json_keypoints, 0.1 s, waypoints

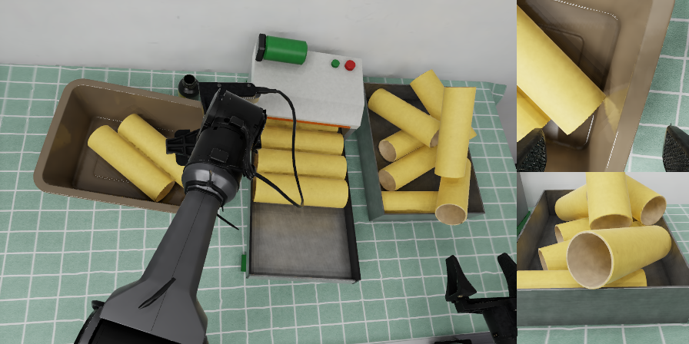R 178 -296 145, 96 -4 -28, -3 -100 2, 100. L 394 173 141, 22 9 -97, 7 -99 -7, 64. Camera 156 206 733, 31 -19 -93, -7 -98 17
{"right": {"points": [63.4, -291.7, 179.4, 180.4, -236.6, 144.2, 176.3, -356.3, 146.6]}, "left": {"points": [367.6, 162.7, 257.9, 396.9, 131.7, 138.2, 391.0, 214.8, 144.4]}}

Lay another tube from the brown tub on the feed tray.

{"right": {"points": [63.4, -291.8, 179.4, 180.5, -236.7, 144.3, 176.3, -356.4, 146.7]}, "left": {"points": [382.9, 179.5, 251.2, 423.4, 159.9, 132.4, 398.3, 238.7, 139.9]}}
